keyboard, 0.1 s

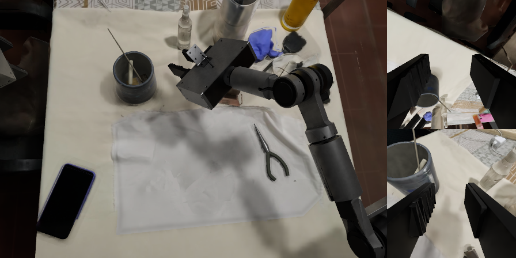R 16 650 352, -55 67 51, 65 -5 76, 37. L -311 562 298, 1 97 25, -49 -21 85, 51. Camera 770, 6 96 29, 100 -6 0

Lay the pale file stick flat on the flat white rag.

R> d27 f9 w7 k2 q3 l1 x1 L> x1
